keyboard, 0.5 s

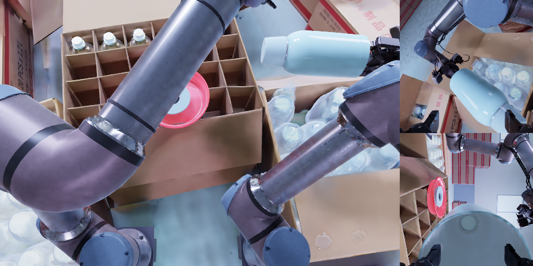R 429 646 490, -99 2 10, -2 -100 0, 85. L 198 438 510, 72 68 -8, -61 59 -52, 88. Camera 1291, 1 93 36, 100 -1 0

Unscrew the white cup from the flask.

R> a4 f1 s2 i2 j21 z3
